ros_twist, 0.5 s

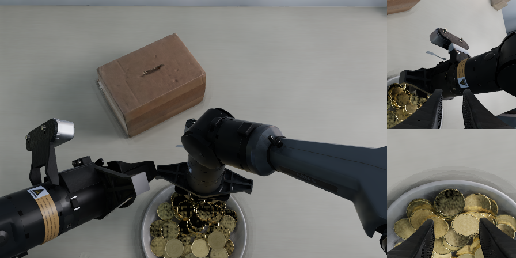R 188 -18 57, -4 3 -100, -13 -99 -3, 42. L 156 68 246, 55 -60 -58, -10 -74 67, 18. Camera 4 -8 663, 47 2 -88, 3 -100 0

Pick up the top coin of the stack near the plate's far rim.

right_twist: {linear: {x: 0.005, y: 0.005, z: -0.029}, angular: {x: 0.00, y: 0.00, z: -0.01}}
right_gripper: {position: 0.041}
left_twist: {linear: {x: 0.000, y: 0.000, z: 0.000}, angular: {x: 0.00, y: 0.00, z: 0.00}}
left_gripper: {position: 0.018}
